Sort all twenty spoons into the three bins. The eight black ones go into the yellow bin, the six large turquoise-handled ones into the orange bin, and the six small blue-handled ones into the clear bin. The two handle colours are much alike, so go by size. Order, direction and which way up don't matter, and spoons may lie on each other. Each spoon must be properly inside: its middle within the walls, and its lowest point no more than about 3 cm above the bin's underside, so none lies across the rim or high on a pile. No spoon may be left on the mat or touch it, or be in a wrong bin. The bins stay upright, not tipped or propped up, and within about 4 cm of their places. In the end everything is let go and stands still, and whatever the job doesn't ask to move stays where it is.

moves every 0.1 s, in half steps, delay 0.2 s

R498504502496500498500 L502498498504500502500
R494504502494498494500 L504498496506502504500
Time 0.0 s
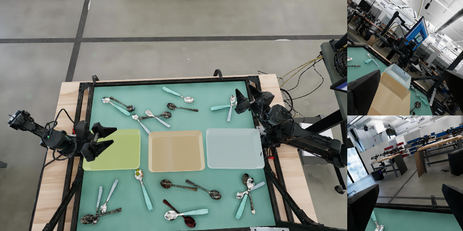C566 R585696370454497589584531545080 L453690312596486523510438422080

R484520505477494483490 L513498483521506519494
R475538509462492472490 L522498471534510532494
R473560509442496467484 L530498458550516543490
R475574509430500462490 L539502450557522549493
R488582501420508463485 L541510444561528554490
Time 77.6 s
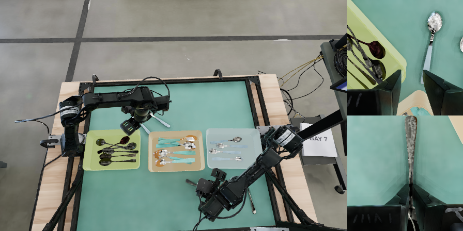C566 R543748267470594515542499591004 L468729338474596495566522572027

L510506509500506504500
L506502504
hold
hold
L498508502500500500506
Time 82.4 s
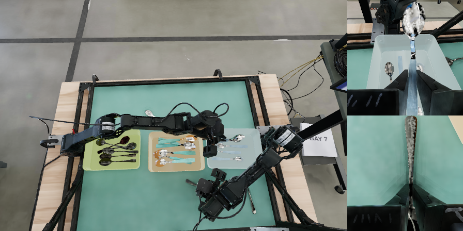C566 R543748267470594515542499591004 L566716314585551487488495401010

L502582498501502516491
L500570500499502516491
L500540502500502508517
L500516502500500504517
L500504498500500502514
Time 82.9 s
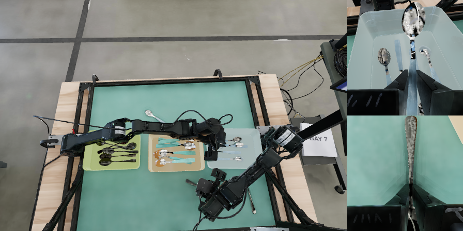C566 R543748267470594515542499591004 L568734314579560486483499401011

hold
hold
hold
hold
L490488499500500500505
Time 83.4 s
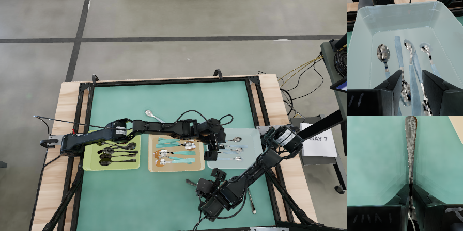C566 R543748267470594515542499591004 L569735314579560486483499401025

L482474499500500498505
R498488500 L470446504500498502533
R500478502 L465420508498498504531
R498438498 L435438520491492512520
R496404496498500504496 L408470531489486517500
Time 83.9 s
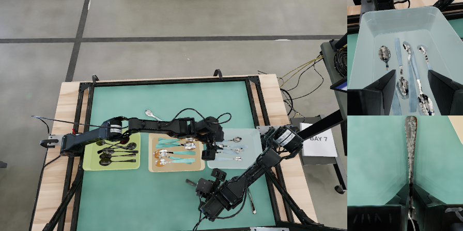C566 R544747268471594516542497591004 L564725314578561486483499401056

R496386496496498506496 L384498539485480523500
R498386498494498508496 L373506543485478525500
R488392503493498512496 L367506547485476525500
R475400509495496514496 L367510545485476525500
R442436529499494516496 L367508545485476525500
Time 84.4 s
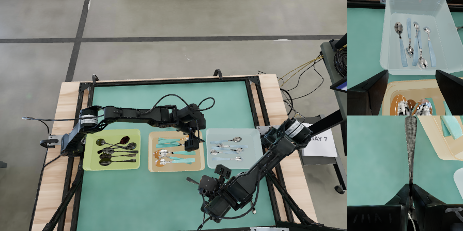C566 R543725267468594513541501591004 L539720323569572490499487401059

R415466547501492518496 L367506545487474525500
R392486562503490520496 L365508542487474525500
R382488567505488522496 L365506544489472523500
R378490569505488522496 L367506547491472524500
R378490569505490522496 L367506543491472524500
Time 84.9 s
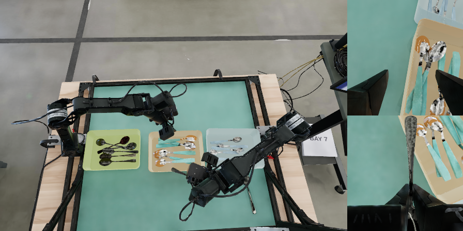C566 R522714279453587511533506594004 L502721335553585495527478406059

R378490569507490522496 L365504544493470522500
R376488569507490522496 L365504544493470522500
R376486569507490522496 L367506545495470522500
R378486569507490522496 L367504543495470522500
R378484569507490522496 L367504545497470522500
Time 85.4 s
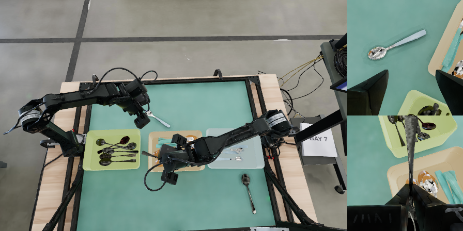C566 R495714295439579511524506597004 L472721346538593501552479417060

R376486571507490522496 L365502544497468520500
R378486569509490523496 L365502542499468520500
R378488569509490523496 L365502542501468520500
R395512558507492516496 L369502541501470520500
R409534551507494512496 L367502543503468518500
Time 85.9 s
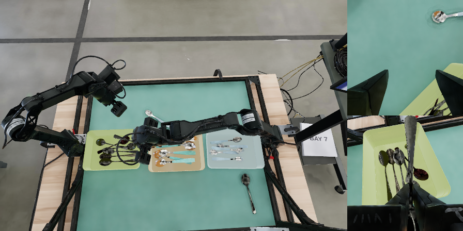C566 R464713313426566509515503599004 L439721357520598506575489435060

R442564533504496504496 L384502537503472516500
R469576516502498498496 L398500532503476514500
R488564503500500496496 L437500520502484508500
R496550500500500496496 L465500512502492504500
R498524502500500498523 L490500503
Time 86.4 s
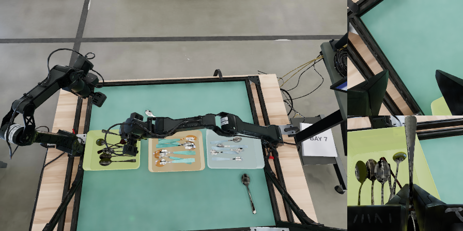C566 R449731323424564509511500599004 L408721367503599512589503455060

R500514500500500500522
R500506500500500500517
R498494498
R498488498
R498492498
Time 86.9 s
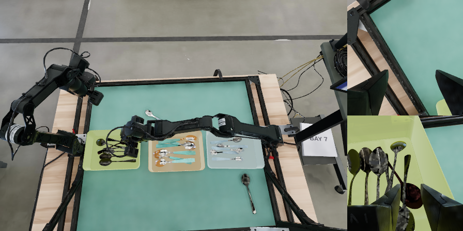C566 R449735323424565509511500599025 L408721367503599512590503456060

R498494502
R498492502
R498494500
hold
hold
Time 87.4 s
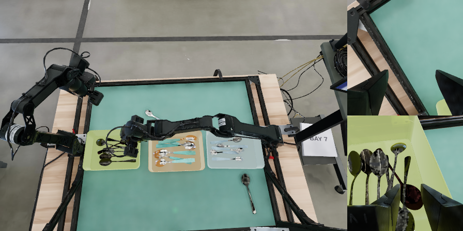C566 R449734323424564509511500599025 L408721367503599512590503456060

hold
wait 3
R512488501
R524476499
R532460508496502494500
R533446514493504490500
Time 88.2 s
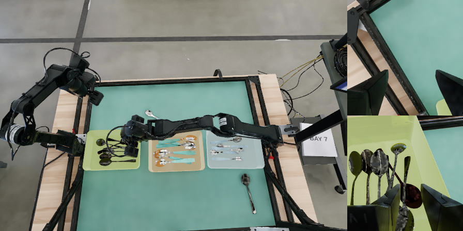C566 R450733323424564509511500599025 L408721367503599512590503456060

R556464535483512477500
R577490552476518467500
R598508566472524456506
R606510568471528454506
R608508568473530452500
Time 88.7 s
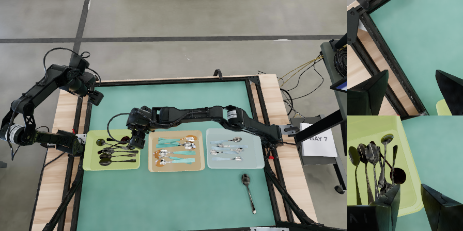C566 R466725332441581506524511597027 L408721367503599512590503456060

R608510570475530450500
R595524561480526457500
R581542553484524463500
R548536531491516477500
R525522515497508488500
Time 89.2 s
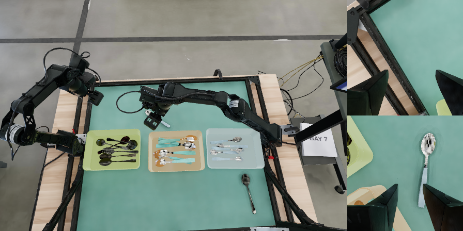C566 R491729348475597499552514584031 L408721367503599512590503456060

R508510502
hold
hold
hold
hold
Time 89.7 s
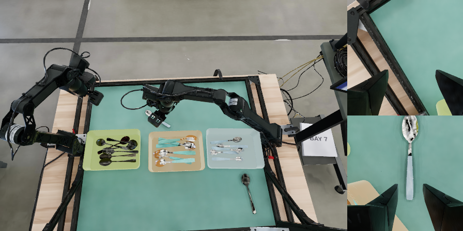C566 R494732350481598498556513582031 L408721367503599512590503456060

R500510500
R500518502
R496538500
R494552500
R494554498
R494546500
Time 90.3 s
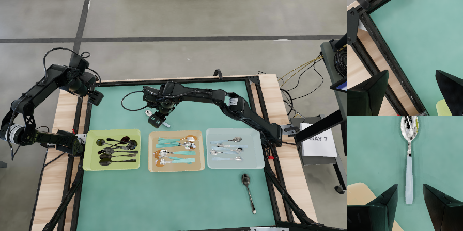C566 R494737350481598498556513582031 L408721367503599512590503456060

R494534500
R496526500
R496514500
R498510500
R498508500
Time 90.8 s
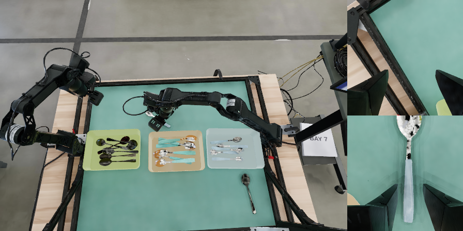C566 R493746350481598498555513582031 L408721367503599512590503456060

R498508500
R500506500500498500469
R500504498500498500469
R500502498500500500481
R500502502500500500489
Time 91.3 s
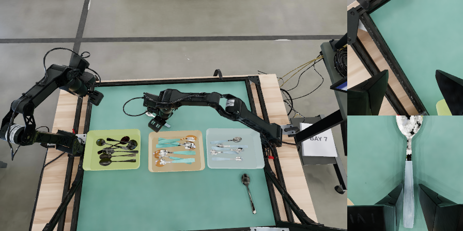C566 R493748350481598498555513582015 L408721367503599512590503456060

R500502502500500500489
R500502502500500500489
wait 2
R500488500
R500476500
R504438498
R510408495500498500490
R539400482502492498490
